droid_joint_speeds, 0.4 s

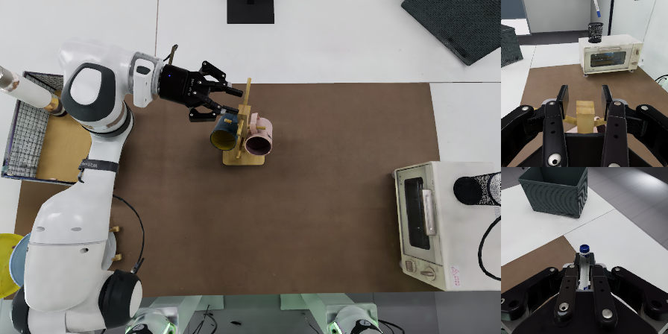R joints 2 -33 -19 -129 -42 145 42, 520 -621 460, 67 -45 -58, -56 -83 -1, 14. L joints -14 49 10 -44 -85 82 94, 708 37 371, -20 -96 -21, -98 20 0, 41. Camera 479 12 882, 15 -1 -99, -2 -100 1

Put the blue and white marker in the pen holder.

[-0.11, 0.03, -0.04, -0.14, -0.13, 0.23, 0.10, 1.00, 0.00, 0.00, 0.00, 0.00, 0.00, 0.00, 0.00, 0.53]
